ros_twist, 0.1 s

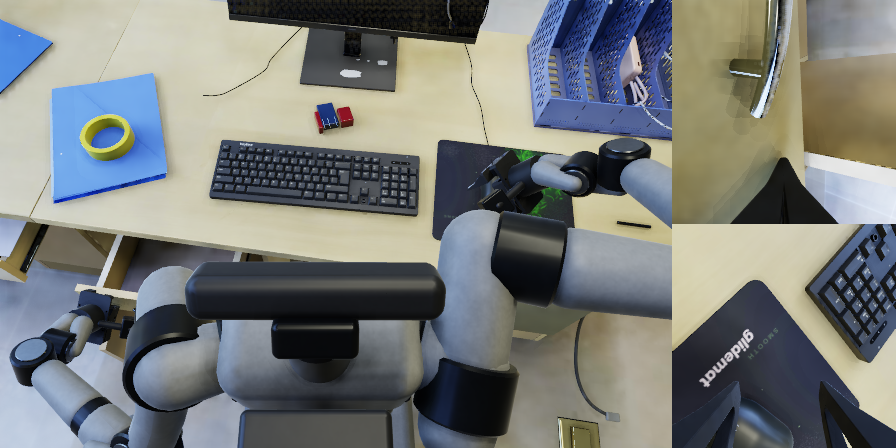R 333 -291 100, 14 47 -87, 70 58 43, 50. L 210 471 -163, 51 -6 -86, -83 23 -51, 0. Camera -113 -9 859, 46 -1 -89, -1 -100 1

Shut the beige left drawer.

right_twist: {linear: {x: 0.000, y: 0.000, z: 0.000}, angular: {x: 0.00, y: 0.00, z: 0.00}}
right_gripper: {position: 0.050}
left_twist: {linear: {x: 0.163, y: -0.022, z: -0.006}, angular: {x: 0.10, y: -0.26, z: -0.09}}
left_gripper: {position: 0.000}
